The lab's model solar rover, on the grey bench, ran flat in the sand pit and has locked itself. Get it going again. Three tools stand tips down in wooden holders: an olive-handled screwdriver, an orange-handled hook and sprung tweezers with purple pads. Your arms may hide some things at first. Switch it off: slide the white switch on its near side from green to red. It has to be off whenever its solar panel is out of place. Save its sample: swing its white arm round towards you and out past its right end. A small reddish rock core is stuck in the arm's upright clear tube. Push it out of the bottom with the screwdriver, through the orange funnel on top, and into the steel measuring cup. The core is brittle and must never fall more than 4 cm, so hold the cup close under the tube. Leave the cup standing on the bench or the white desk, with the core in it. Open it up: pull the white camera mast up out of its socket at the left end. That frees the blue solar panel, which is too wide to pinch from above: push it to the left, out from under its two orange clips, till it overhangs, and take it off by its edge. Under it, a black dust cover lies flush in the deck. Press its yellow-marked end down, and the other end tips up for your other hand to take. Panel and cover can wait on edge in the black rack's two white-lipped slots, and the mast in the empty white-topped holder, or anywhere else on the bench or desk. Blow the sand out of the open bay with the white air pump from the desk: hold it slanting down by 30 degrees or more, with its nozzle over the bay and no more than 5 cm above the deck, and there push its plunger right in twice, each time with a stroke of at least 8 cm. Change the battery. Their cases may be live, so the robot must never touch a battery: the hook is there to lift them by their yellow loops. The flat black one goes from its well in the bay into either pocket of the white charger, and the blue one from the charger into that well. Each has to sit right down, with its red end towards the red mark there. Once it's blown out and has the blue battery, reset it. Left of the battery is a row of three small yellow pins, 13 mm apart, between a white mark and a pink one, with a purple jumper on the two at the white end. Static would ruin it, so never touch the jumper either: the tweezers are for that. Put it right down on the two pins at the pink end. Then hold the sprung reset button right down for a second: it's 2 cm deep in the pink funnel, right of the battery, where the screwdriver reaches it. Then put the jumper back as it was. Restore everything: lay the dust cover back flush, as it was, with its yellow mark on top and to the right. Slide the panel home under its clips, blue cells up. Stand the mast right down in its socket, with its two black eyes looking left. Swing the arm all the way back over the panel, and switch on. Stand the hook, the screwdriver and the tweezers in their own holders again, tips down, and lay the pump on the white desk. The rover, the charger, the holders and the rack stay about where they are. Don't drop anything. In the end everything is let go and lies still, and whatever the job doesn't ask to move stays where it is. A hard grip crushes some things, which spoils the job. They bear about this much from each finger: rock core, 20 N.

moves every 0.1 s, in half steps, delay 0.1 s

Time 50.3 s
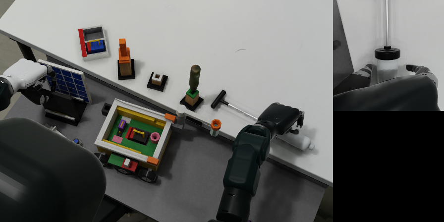C564 R574793385506597522552478582057e531752300 L427781404556582491527492596005e374689377

hold
hold
R500500500500502500460 L500500500498500501530
R500500500500502500460 L503500501498500501530
R500502500500502500464 L503498501500500500517
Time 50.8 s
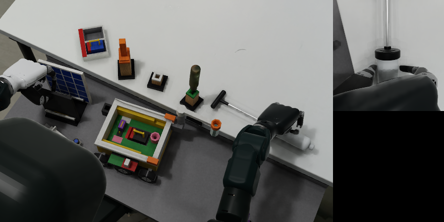C564 R574794385506597522552478582035e531752300 L427782404556582491527492596024e373688376

R499500498500502500470 L503498501500500500505
R499502498500500500470 L489480501
R500500500500500500470 L476462502
L488448502498502488500
R500500500 L510442501495508475500
